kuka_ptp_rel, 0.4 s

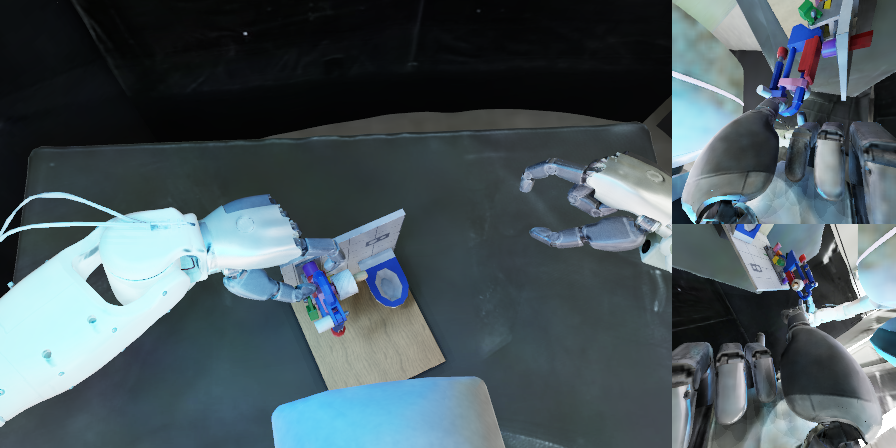R joints 51 -85 40 108 -71 8 21, 424 -214 340, 4 78 -63, -97 -13 -22, 46, tips -47 -68 201, -42 -121 200, -20 -77 98, -1 -80 91, 17 -86 81. L joints 118 -62 -30 111 -86 0 27, 366 60 301, -18 -53 -83, 68 -68 29, 25, tips -45 81 195, -44 113 195, -20 75 101, 1 78 94, 18 84 83. Camera 176 51 1037, 33 -2 -94, -6 -100 0

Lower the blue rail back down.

R: GRIP(47.9)
L: PTP_REL {A1 1.78, A2 -1.37, A3 0.65, A4 -0.64, A5 0.80, A6 2.29, A7 2.04}
L: GRIP(28.0)
